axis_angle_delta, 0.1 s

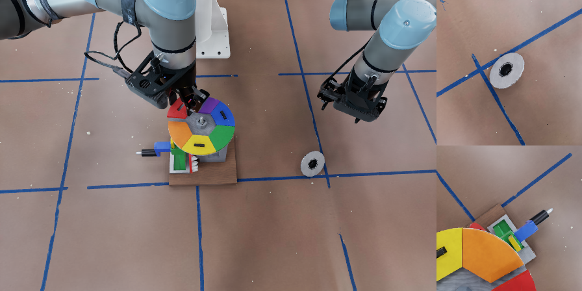R 491 -40 247, -1 0 -100, -62 -79 1, 47. L 492 376 178, -1 4 -100, -52 -85 -3, 88. Camera 863 -5 804, -43 7 -90, 7 100 4

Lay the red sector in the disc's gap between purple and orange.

right position: 0.0 0.0 -0.5; rotation: -0.43 -0.03 -0.90 0.2; gripper: 0.8
left position: 0.0 0.0 0.0; gripper: 8.7
